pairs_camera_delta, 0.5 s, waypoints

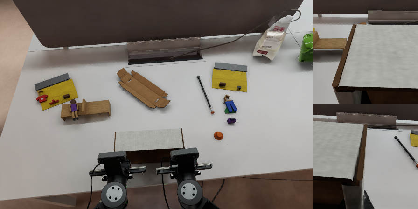R 77 143 670, -10 -73 67, 100 -8 5, 12. L -124 150 665, -7 -74 67, 100 -7 3, 8. Camera 748, 0 -51 -86

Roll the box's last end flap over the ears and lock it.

R: position x=+2 y=+1 z=+0 rotation rx=+0.0 ry=+0.9 rz=+0.8 grip=+13 | L: position x=-3 y=+0 z=+1 rotation rx=-0.3 ry=-0.8 rz=-0.5 grip=-8
